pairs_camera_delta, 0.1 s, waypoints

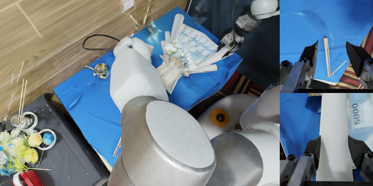R 428 -206 1048, -29 53 80, -52 -79 33, 39. L -12 13 796, 1 39 92, 88 44 -20, 41. Camera 930, -1 -39 -92

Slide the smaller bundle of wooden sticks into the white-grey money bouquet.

R: position x=+0 y=+0 z=+0 rotation rx=-0.1 ry=+0.1 rz=+0.1 grip=-7 | L: position x=-20 y=+39 z=+16 rotation rx=-7.7 ry=-4.8 rz=-1.7 grip=+1
